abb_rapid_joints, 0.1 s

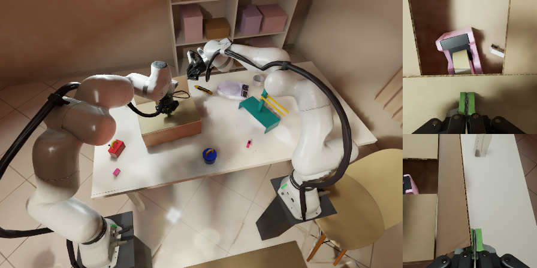R joints 5 51 25 -70 38 136 -100, 743 -60 207, 10 76 -64, 99 1 17, 0. L joints -38 28 1 -100 0 129 -41, 531 79 147, 2 0 -100, 10 -100 0, 0. Camera -306 84 1084, 57 -13 -81, -23 -97 0
T_ROB_R: MoveAbsJ [4.9,51.3,24.6,-70.1,38.2,135.6,-100.3], vmax, fine, tool0;
T_ROB_R: g_MoveTo 0.0;
T_ROB_L: MoveAbsJ [-38.3,28.0,1.1,-100.4,0.4,129.2,-41.0], vmax, fine, tool0;
T_ROB_L: g_MoveTo 0.0;

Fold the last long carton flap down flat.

T_ROB_R: MoveAbsJ [3.9,50.8,26.0,-72.1,40.0,138.0,-102.2], vmax, fine, tool0;
T_ROB_R: g_MoveTo 0.3;
T_ROB_L: MoveAbsJ [-38.6,28.7,1.9,-100.4,1.9,131.0,-41.3], vmax, fine, tool0;
